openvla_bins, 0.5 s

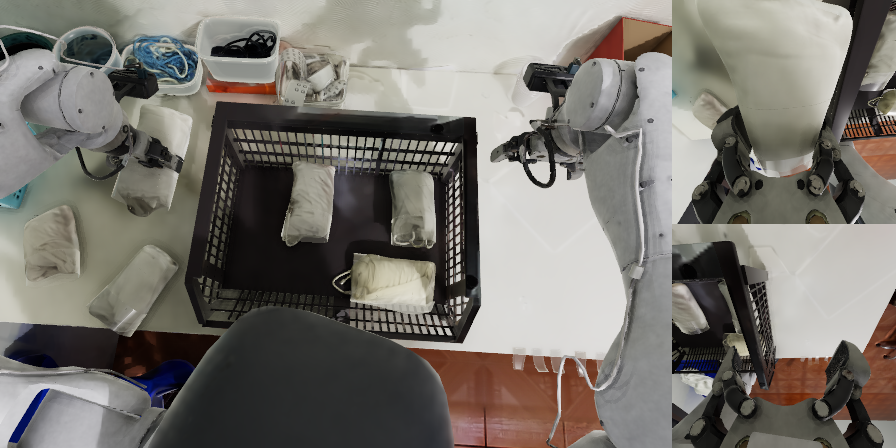R 323 -104 708, 1 12 99, 99 10 -3, 120. L -324 -109 749, 4 17 98, 99 16 -6, 84. Camera 923, 0 -29 -96

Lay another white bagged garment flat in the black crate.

128 128 128 128 128 128 255 171 148 98 130 145 185 91
